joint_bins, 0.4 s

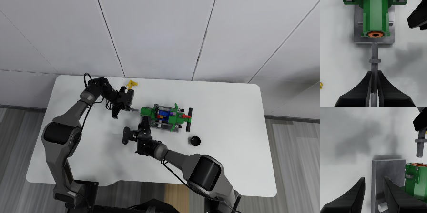R joints 62 118 -75 -42 36 4, 298 56 72, 50 14 -85, 86 -9 50, 29. L joints -10 122 -91 -25 66 98, 396 143 89, -7 -37 -93, -99 14 2, 10. Camera 58 -45 958, 38 3 -92, 5 -100 -1

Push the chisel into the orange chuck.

128 128 128 128 128 128 76 126 128 128 128 128 126 0
